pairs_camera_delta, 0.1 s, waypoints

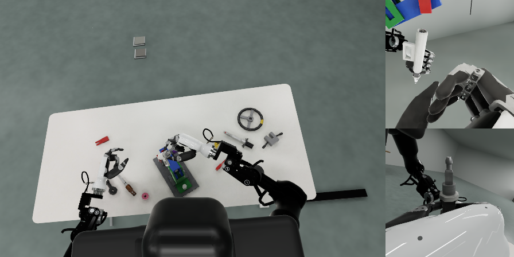R -100 95 964, -87 41 -28, -44 -90 4, 17, tips -37 126 219, -31 160 204, -40 120 159, -60 125 150, -80 130 142. L -274 106 1059, 81 -59 -8, -54 -78 33, 39, tips 36 117 224, 31 173 207, 41 123 159, 61 128 151, 82 135 145. Camera 1224, -2 -41 -91

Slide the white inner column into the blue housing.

R: position x=-1 y=+0 z=+0 rotation rx=-1.2 ry=-1.1 rz=+0.5 grip=-17 index index_x=+0 index_y=+0 index_z=+0 middle middle_x=+0 middle_y=+0 middle_z=+0 little little_x=+0 little_y=+0 little_z=+0 | L: position x=+0 y=+0 z=+0 rotation rx=+0.5 ry=+0.5 rz=+0.6 grip=+5 thumb thumb_x=+0 thumb_y=+1 thumb_z=+0 index index_x=+0 index_y=-1 index_z=+0
